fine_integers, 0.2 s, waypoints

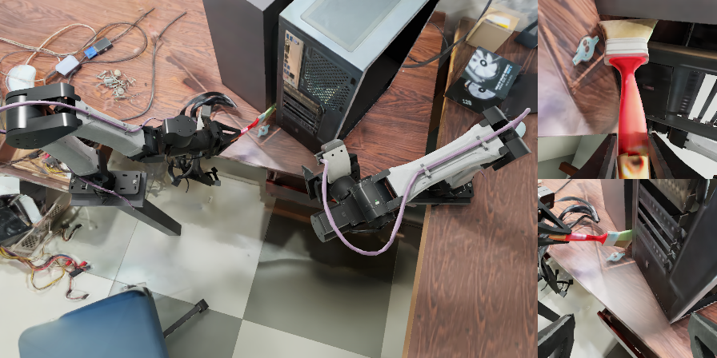R -5 -117 222, 77 39 -51, 45 -89 0, 74. L 120 99 101, 36 -83 -42, 25 -34 91, 19. Camera -287 -6 979, 30 1 -95, 1 -100 -1
-534,-11676,22193,-24758,-5965,-14096,7410,12032,9864,10091,19430,4979,2070,1888

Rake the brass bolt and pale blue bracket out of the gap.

-522,-11680,22196,-24758,-5966,-14104,7524,10485,11792,9694,19197,5754,1979,0
